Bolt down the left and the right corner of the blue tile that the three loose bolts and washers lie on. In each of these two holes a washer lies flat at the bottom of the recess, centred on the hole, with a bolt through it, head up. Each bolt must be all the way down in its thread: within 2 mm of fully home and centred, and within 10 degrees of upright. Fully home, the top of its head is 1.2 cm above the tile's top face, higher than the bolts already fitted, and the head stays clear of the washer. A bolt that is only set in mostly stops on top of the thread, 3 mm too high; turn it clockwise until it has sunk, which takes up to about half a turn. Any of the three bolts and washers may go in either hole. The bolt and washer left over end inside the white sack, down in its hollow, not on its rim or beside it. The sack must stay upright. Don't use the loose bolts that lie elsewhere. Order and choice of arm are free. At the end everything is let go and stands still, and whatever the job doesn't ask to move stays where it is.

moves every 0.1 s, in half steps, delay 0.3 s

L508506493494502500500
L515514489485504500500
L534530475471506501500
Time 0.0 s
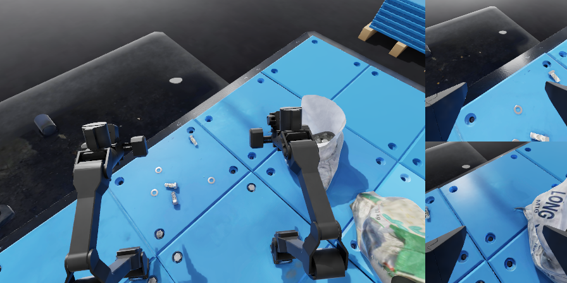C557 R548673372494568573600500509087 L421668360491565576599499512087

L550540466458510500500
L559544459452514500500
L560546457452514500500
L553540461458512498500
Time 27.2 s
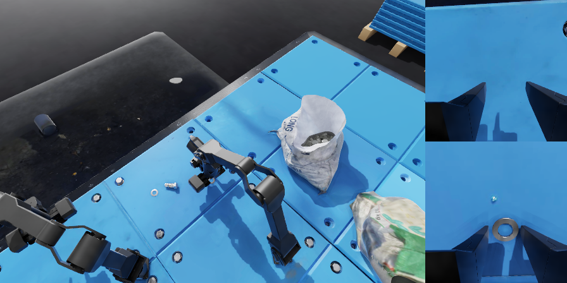C557 R493736353499600501575500567032 L363708298489599504574506567044

R502500499500500500494
R500500500500500500488
R500498500500500500489
R500500500500500500490
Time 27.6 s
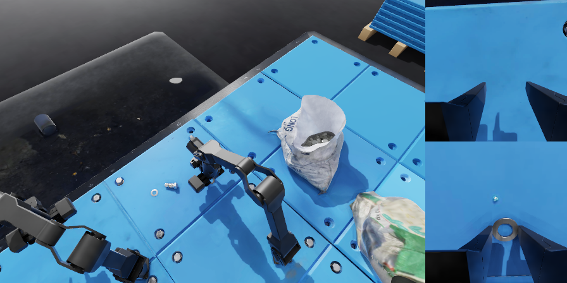C557 R493736353499600501574500567027 L363708298489599504574506567044

R500500500500500500492
R500500500500500500492
R500498500500500500492
hold
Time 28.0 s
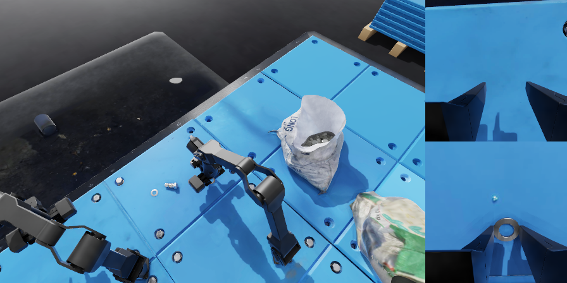C557 R493736353499600501574500567024 L363708298489599504574506566044

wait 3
R502482499
R504466501501502498490
R530438508502510499490
R557420514500516500490
R589446525500526500490
R608478532501534502490
R596520527498530501490
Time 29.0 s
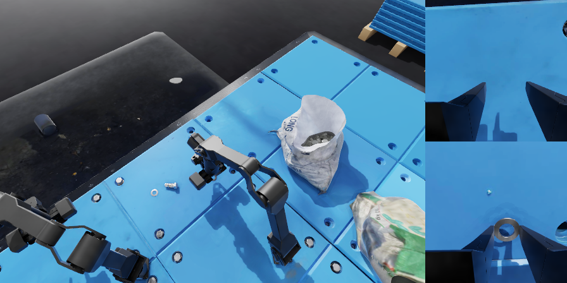C557 R497727354501600501577499564024 L363708298489599504574505566044

R574538523500524500490
R536540510500512500490
R516534504
R501516502
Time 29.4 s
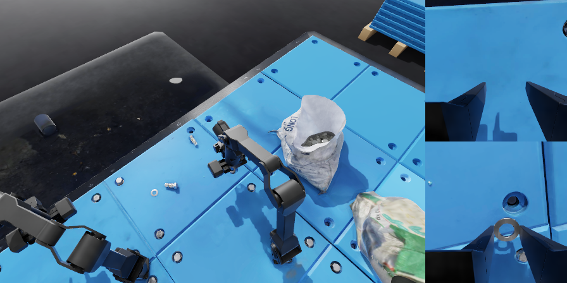C557 R516724359500600501589499546024 L363708298489599504574505566044

R500506500
hold
hold
hold
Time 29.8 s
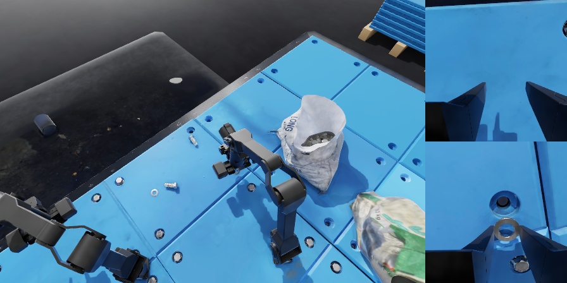C557 R519730360500600502590499543024 L363708298489599504574505566044

R493506511
R488514522
R488520522
R491524517
R495520510
R497514505
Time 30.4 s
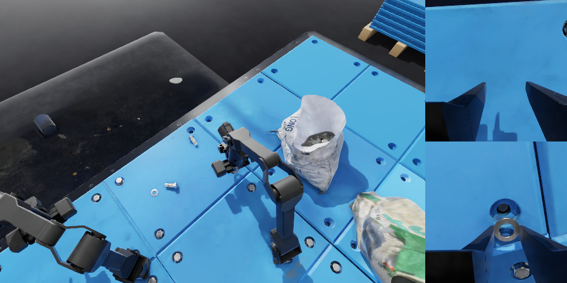C557 R518731363500600501590499543024 L363708298489599504574505566044

R499506502
hold
R499500498499500502514
R500500500499500502511
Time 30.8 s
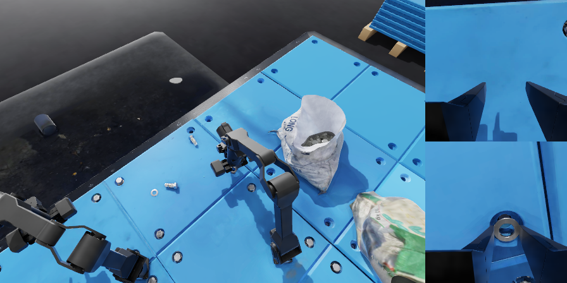C557 R517735365500600502590499543024 L363708298489599504575505566044

R502500499500500500514
hold
R500500500500500500506
hold
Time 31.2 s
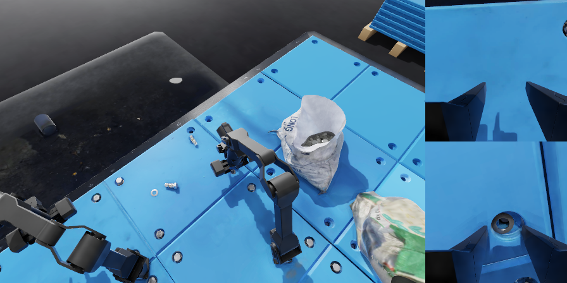C557 R517735365499600501590500543036 L363708298489599504575505566044

hold
hold
hold
hold
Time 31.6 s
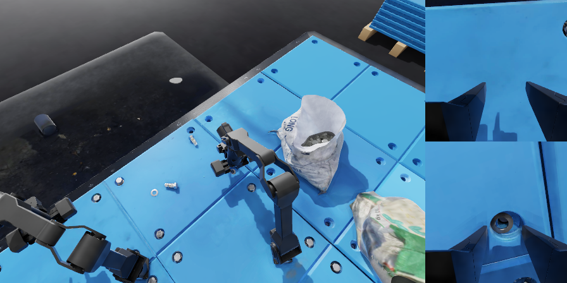C557 R517735365500600501590500543039 L363708298489599504575505566044

hold
R498482499501502502500
R495464497499504502500
R471442488499526509505
R452430479498550515505
R432440475496568520500
R426458477494576523500
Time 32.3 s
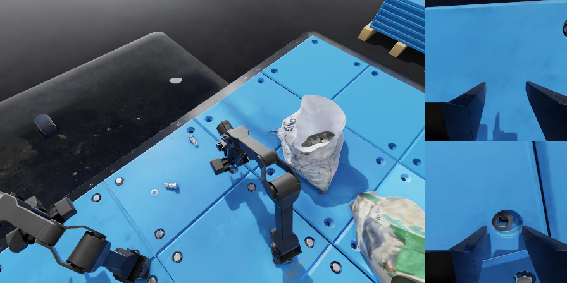C557 R516730365498600501592501540040 L363708298489599504575505566044

R423472473491578524500
R421478474489580524500
R421486474485580526500
R421490474483578526500
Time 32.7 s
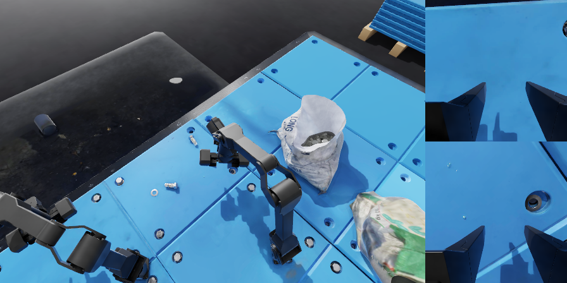C557 R502720360487599502599513494045 L363708298489599504575505566044

R421494474478578525500
R421494474477578526500
R421494474475576527500
R421498474471576528500
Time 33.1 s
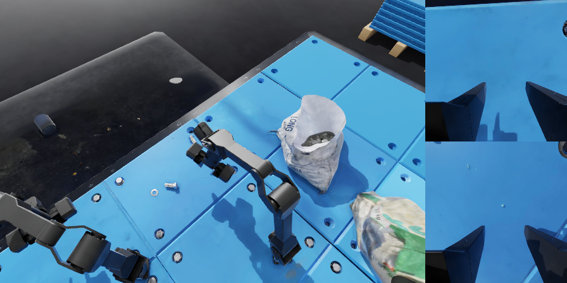C557 R487717355474596505578524442044 L363708298489599504575505566044

R421500474468574526500
R421504474466572527500
R433508479470560524500
R444510482473550521500
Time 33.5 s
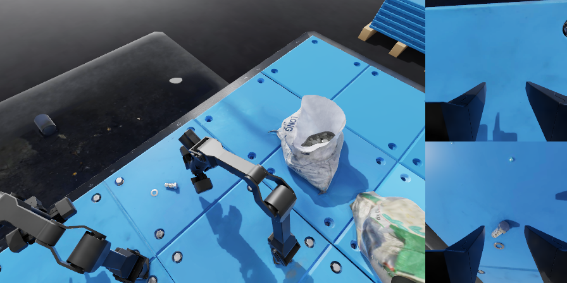C557 R471716350461592507532521408044 L363708298489599504575505566044

R465516488481532512500
R479520492489518505500
R493514496494506502500
R499506498
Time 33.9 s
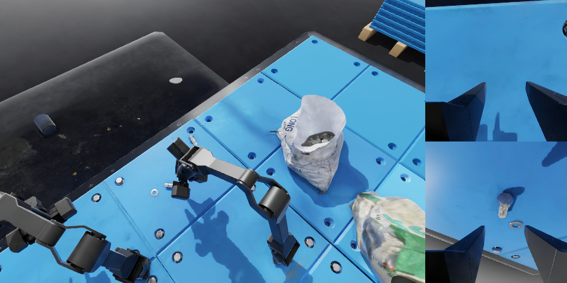C557 R458718346451587509491505401044 L363708298489599504575505566044

hold
hold
hold
hold
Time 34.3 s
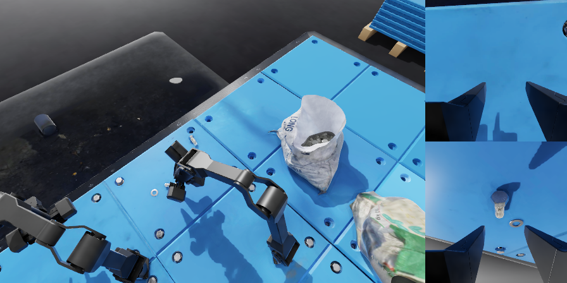C557 R456720345450586508485501401044 L363708298489599504575505566044

R501516502
R502530506502498499500
R502546506
R499554504
R499548502
R499538502
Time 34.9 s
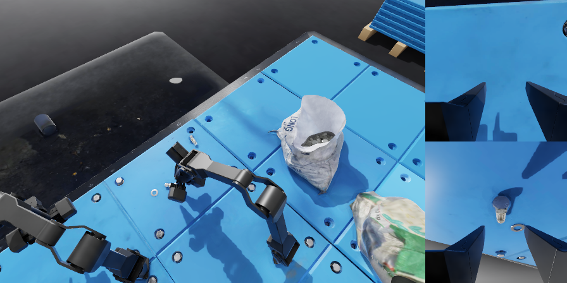C557 R457724346450586508486501401044 L363708298489599504575505566044

R501526502
R500522500
R499510498500500500460
R499504498500500500460
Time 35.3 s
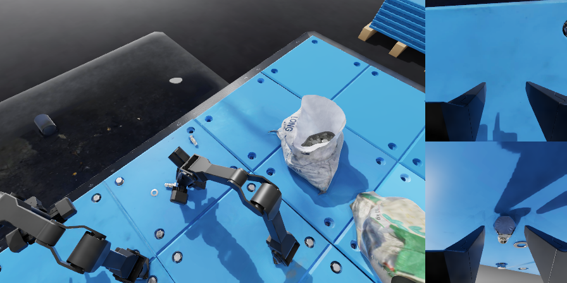C557 R457732346450586508486502401044 L363708298489599504575505566044

R500500500500500500471
R500500500500500500478
R500500500500500500479
R498500499500500500479
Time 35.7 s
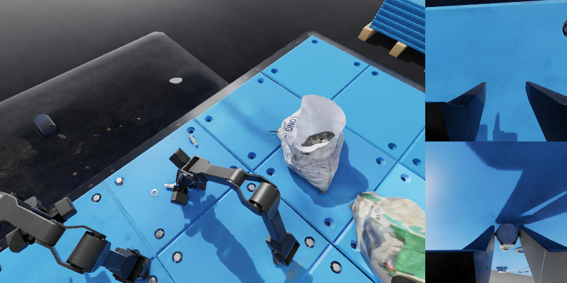C557 R457734346450586508486502401023 L363708298489599504575505566044

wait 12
R502484499502498499490
R504464501
R521430506518486497490
R536408510532474494490
R558418518548458487490
R570436523559448482490
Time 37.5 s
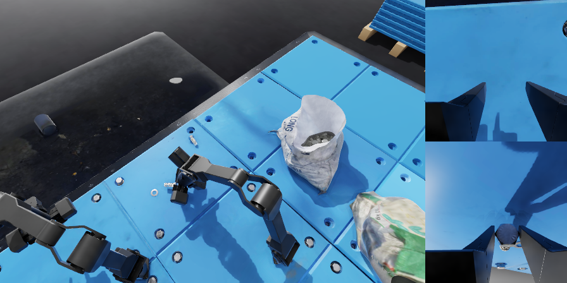C557 R457730346451587509488503401023 L363708298489599504575505566044

R578462524566444476490
R578474524567444473490
R579486526566442469490
R579490526565444466490
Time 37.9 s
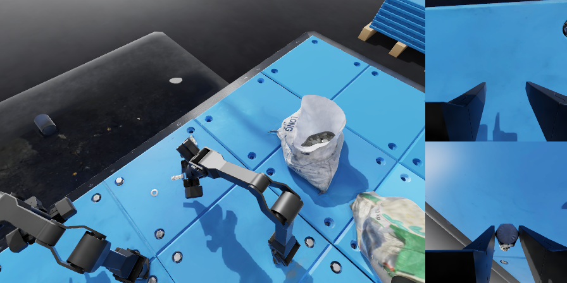C557 R468715350453585522521535409022 L363708298489599504575505566044

R579496526565446461490
R579500526564446457490
R579504526561448454490
R579508526563450452490
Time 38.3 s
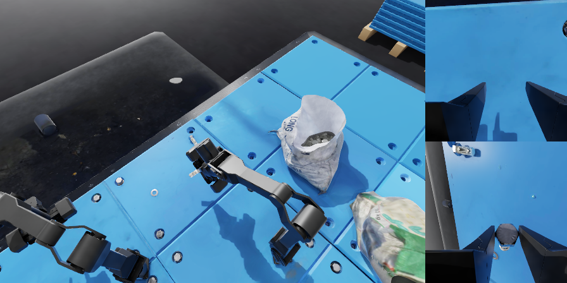C557 R484711355456580541561560448022 L363708298489599504575505566044

R579514526561454448490
R577518525559456446490
R570530523553460448490
R563538522548466452490
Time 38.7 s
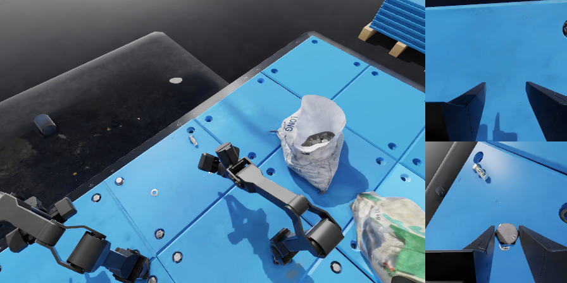C557 R499712360461572558588547501022 L363708298489599504575505566044

R545548516534476462490
R531552512523484474490
R514542506511492488490
R507530502505496494490
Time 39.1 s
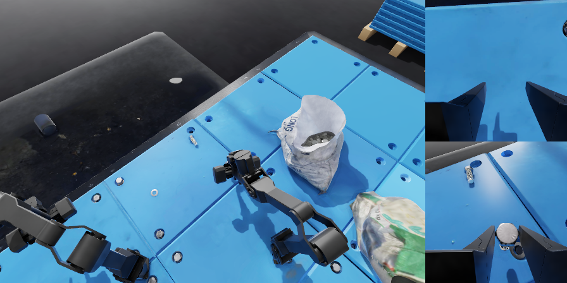C557 R513718365465561571592510537022 L363708298489599504575505566044

R502514499
R502506499
hold
hold
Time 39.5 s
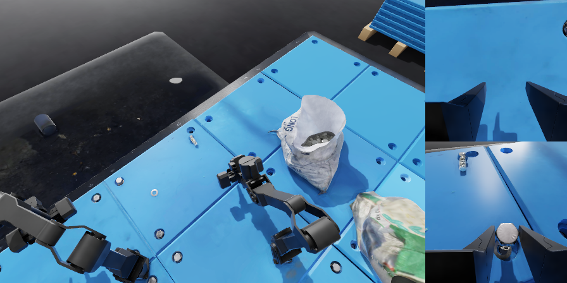C557 R515725366466559573590499543022 L363708298489599504575505566044

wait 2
R499502498
R499506496
R499504498
R499506498
R500508500
R499510498
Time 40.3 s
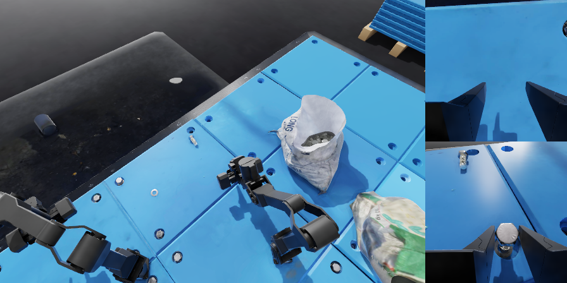C557 R515726366466559573590499543022 L363708298489599504575505566044

R500510500
R502510499
R502510501
R502508501
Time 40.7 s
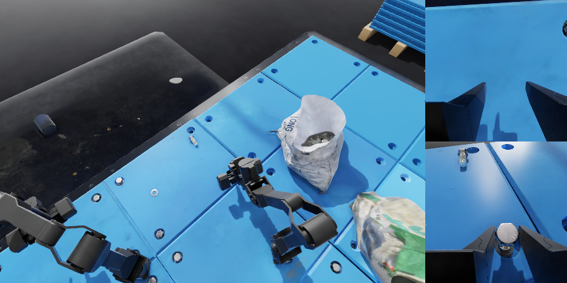C557 R515727365465559573590499543022 L363708298489599504575505566044

R502508501
R502508499
R500510500
R500510500
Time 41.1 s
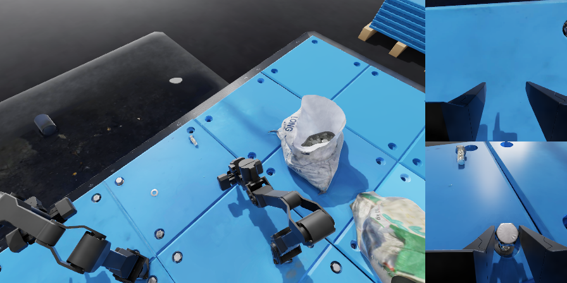C557 R516729366466559573590499543022 L363708298489599504575505566044

R502510499
R500510500
R500508500
R498508501
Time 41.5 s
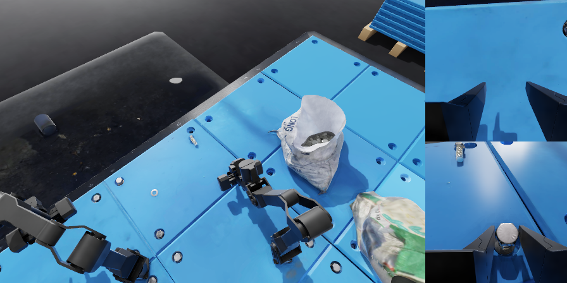C557 R516731366466559573590499543022 L363708298489599504575505566044

R500508500
R500508500
R500502500500500500514
R499502498500500500513
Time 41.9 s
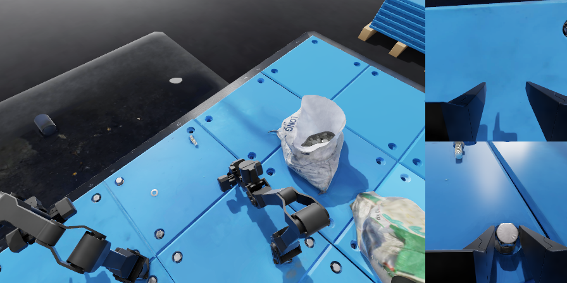C557 R516732366466559573590499543022 L363708298489599504575506566044

R499502498498500501522
R501500498498500501507
R500500500500500500505
hold
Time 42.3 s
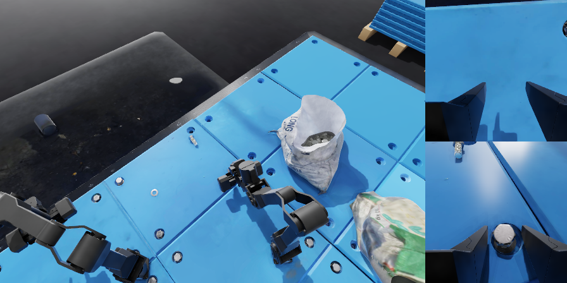C557 R516733366466558574590499543038 L363708298489599504575506566044

hold
hold
hold
hold
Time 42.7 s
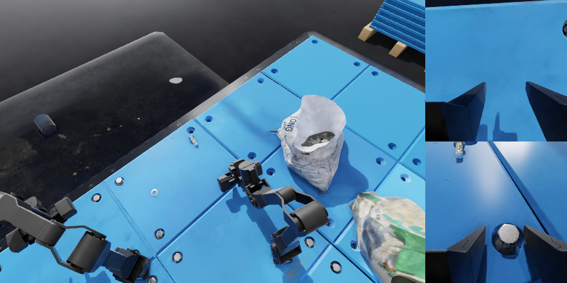C557 R516733366465558573590499543043 L363708298489599504575506566044

R502498499496494489500
R502496499495488476500
R500494500490470455500
R500492500485456438500
R501494498478442429500
R504496499476438430500
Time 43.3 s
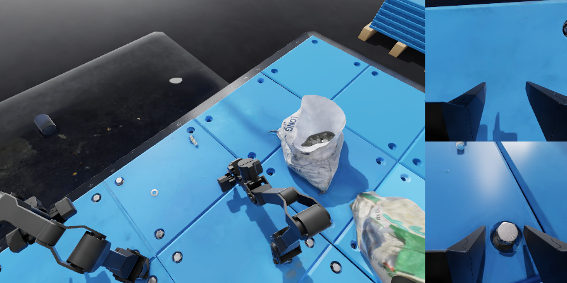C557 R516732366468564569587491549043 L363708298489599504575505566044

R501498498472432437500
R503502497470428442500
R503506497468424449500
R502508499465422454500
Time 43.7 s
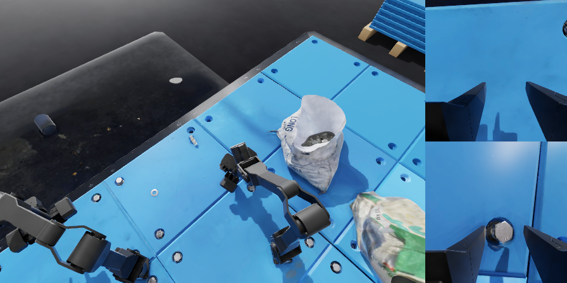C557 R516732365481588543543469585043 L363708298489599504575505566044

R502512499469430466500
R502510499471440473500
R500508500480460483494
R500504500487474491494
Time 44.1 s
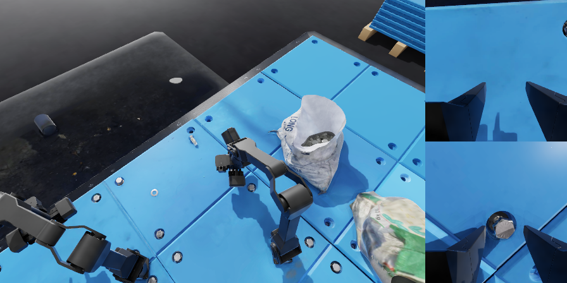C557 R517733365493598516492483598043 L363708298489599504575505566044

R500502500495490497486
R500500500498496499493
R500500500500500500488
R500502500500500500495
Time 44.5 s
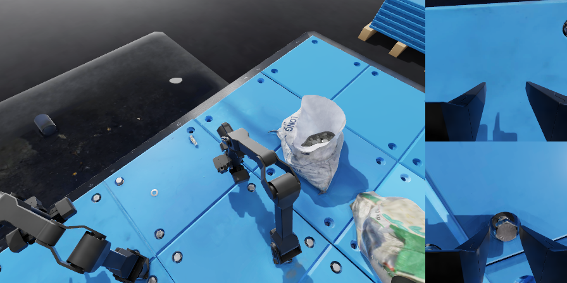C557 R518734365500600501465499594031 L363708298489599504575505566044

hold
hold
R500500500500500500507
hold
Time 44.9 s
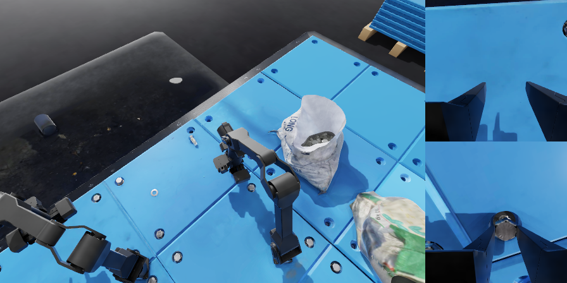C557 R518734365500600501465499594023 L363708298489599504575505566044

R500500500499534502500
R500500500499570502500
R500504500499588504500
R501506502499586504500
R500506500497584505500
R501506498497586503500
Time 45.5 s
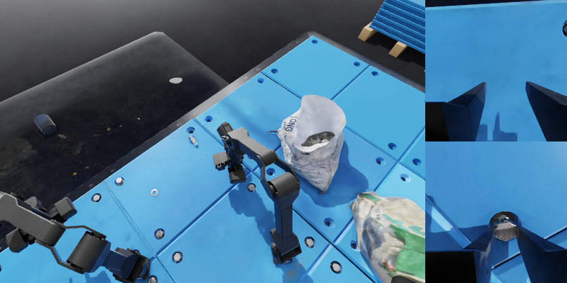C557 R517734365500600502495498600022 L363708298489599504575505566044

R501510498497588503500
R501506498497586503500
R501502498497584503500
R499496502500624506500
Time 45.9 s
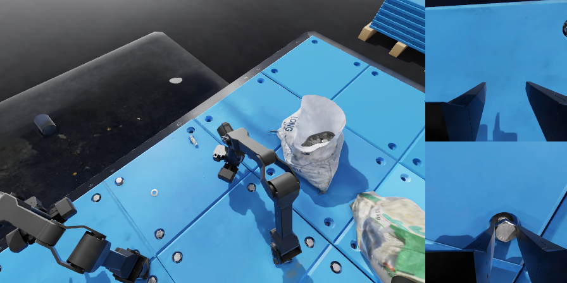C557 R517734365500600502552498586022 L363708298489599504575505566044

R500496500498630507500
R501502498497586505500
R500500500500500500500
R500500500500500500500
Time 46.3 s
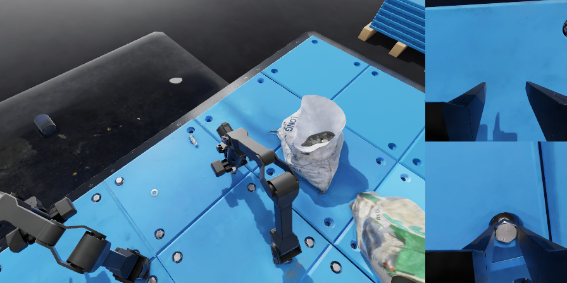C557 R517735365500600502594499535024 L363708298489599504575505566044

hold
R500496500500516500500
hold
hold
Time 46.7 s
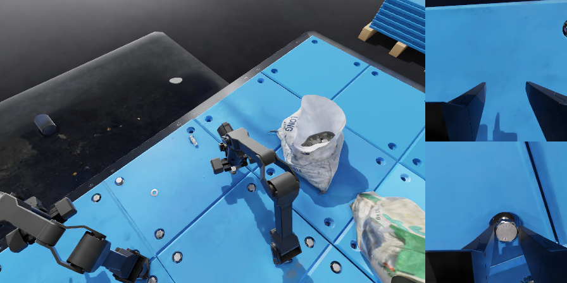C557 R517735365499600502597500525024 L363708298489599504575505566044

R500498500500498500521
R500498500500498500521
R498480501502500501513
R496464501
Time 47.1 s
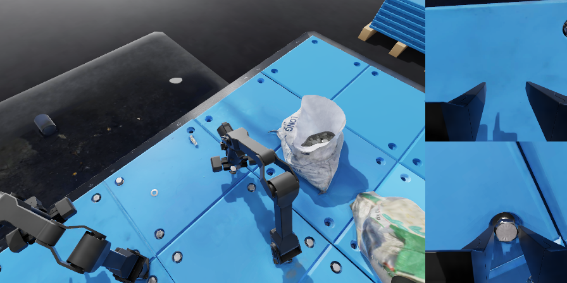C557 R517735365500600501598500520028 L363708298489599504575505566044

R472438523510492505493
R448420541515486508493
R419432563522480512500
R407454572526476515500
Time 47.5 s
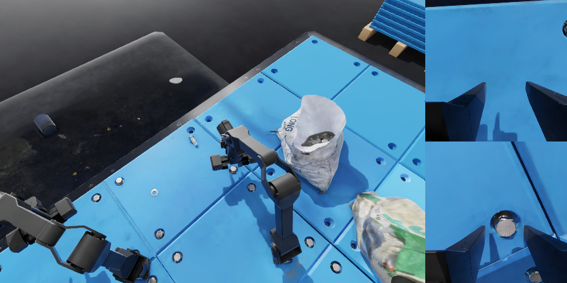C557 R516730366499600503598500521041 L363708298489599504575505566044

R399478579529474514500
R397486582531474513500
R397496582531476512500
R397498582533476511500
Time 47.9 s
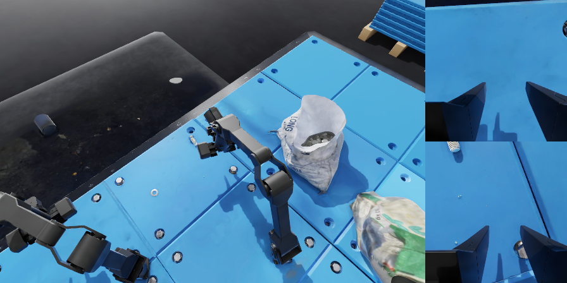C557 R500719379489598518594504535035 L363708298489599504575505566044

R413508571528480508500
R426514558525484507500
R455518537516490504500
R477520522509494501500
